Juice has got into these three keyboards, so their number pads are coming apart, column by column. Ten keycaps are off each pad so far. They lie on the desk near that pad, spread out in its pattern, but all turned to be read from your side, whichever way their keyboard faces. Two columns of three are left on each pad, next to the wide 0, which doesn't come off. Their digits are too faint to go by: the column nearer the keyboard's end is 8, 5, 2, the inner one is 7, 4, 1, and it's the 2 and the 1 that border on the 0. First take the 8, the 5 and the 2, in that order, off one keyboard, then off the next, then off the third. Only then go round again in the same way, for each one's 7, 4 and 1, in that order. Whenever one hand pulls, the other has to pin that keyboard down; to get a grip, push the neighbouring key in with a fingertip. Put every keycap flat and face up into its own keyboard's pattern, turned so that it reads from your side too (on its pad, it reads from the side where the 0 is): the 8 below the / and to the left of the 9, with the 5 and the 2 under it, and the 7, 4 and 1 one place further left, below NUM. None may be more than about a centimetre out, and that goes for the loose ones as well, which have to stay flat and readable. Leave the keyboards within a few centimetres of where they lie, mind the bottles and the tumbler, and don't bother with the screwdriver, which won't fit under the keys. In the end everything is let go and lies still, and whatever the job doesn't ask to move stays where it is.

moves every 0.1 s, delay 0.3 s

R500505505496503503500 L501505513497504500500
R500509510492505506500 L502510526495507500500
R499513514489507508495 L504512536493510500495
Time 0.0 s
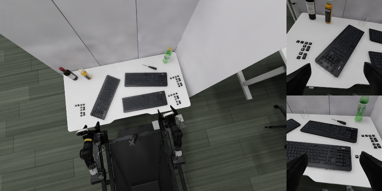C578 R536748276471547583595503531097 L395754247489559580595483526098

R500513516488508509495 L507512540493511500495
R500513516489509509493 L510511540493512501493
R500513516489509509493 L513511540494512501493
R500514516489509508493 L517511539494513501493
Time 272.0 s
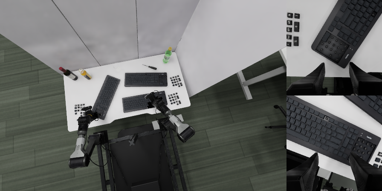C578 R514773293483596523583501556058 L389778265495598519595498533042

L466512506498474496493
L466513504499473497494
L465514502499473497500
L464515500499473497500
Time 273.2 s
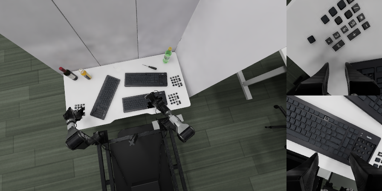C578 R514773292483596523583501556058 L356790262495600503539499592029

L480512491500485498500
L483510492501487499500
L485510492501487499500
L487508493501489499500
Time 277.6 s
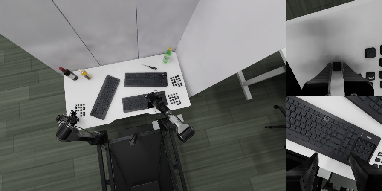C578 R514773292483596523583501556058 L342806253499600500500500600018

L500500500500500500495
L500500500500500500495
L500496500501500501506
L500492500502500502500
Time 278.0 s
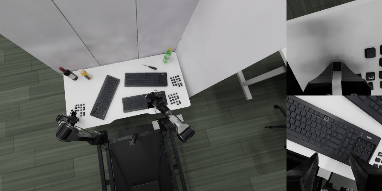C578 R514773292483596523583501556058 L342806253499600500500500600014

L500485500503500504500
L499480501504501506500
L499484501503501505500
L499491500501501503500
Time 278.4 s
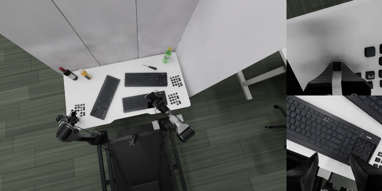C578 R514773292483596523583501556058 L342805253498600501499499600014

L499496500
L499497500
L498497500
L498497499
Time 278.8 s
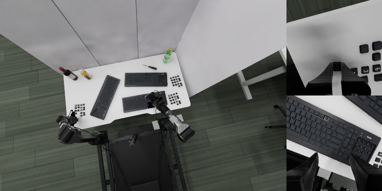C578 R514773292483596523583501556058 L342801254494600503499497600014

L499497500
L499498500
hold
hold
hold
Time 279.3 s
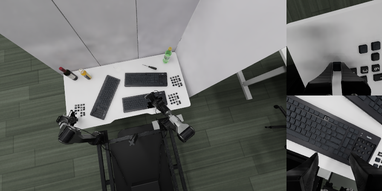C578 R514773292483596523583501556058 L342801254493600504500496600014

L500492510501498501500
L500485520502495501500
L500486529502493500500
L501491531500494498500
L502497523499495497500
L502505518498495495500
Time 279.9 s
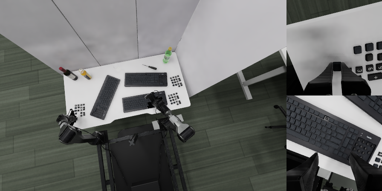C578 R514773292483596523583501556058 L341798259491599505497494600014

L502510514497495495500
L502511513497495495500
L502510512497496495500
L501508510497497496500
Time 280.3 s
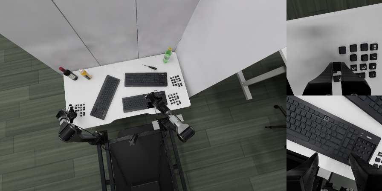C578 R514773292483596523583501556058 L341797265493600505492495600014

L502506507497498497500
L502507504498498498500
L502508501
L501510501
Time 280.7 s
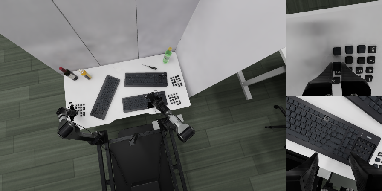C578 R514773292483596523583501556058 L341800269496600502488498599014

L501510501
L501508501
L501505501
L501504501
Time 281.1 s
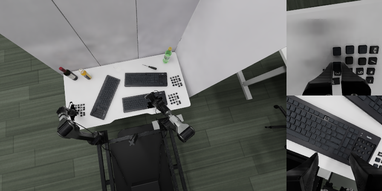C578 R514773292483596523583501556058 L342801269498600500487499599014

L501504501
L501504501
L501503501
hold
hold
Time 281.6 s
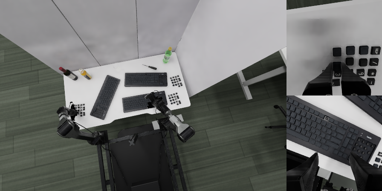C578 R514773292483596523583501556058 L342803269498600500487500599014

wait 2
L500502500500501500500
L500504500
L500505500
L501505499
L501505499
